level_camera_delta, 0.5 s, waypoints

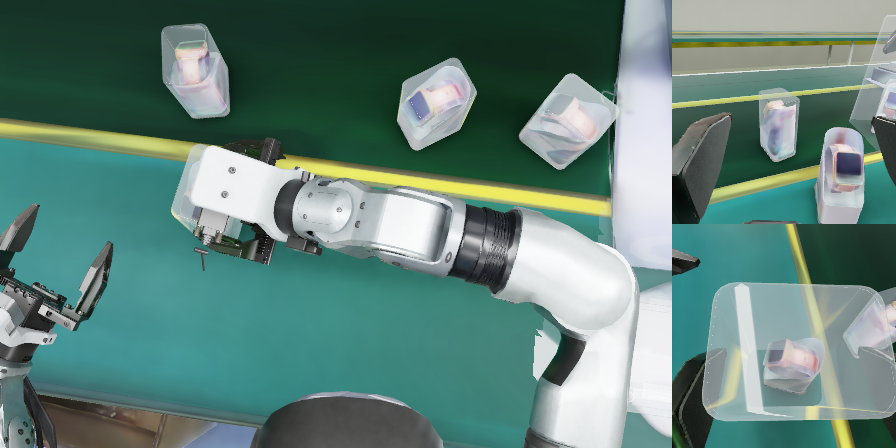R -139 648 132, -77 59 24, 29 -2 96, 73. L -290 672 97, 46 -6 89, 89 -1 -46, 80. Camera 874, -4 99 15, 100 4 0

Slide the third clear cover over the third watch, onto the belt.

R487497512501522508486 L500500500500500500501
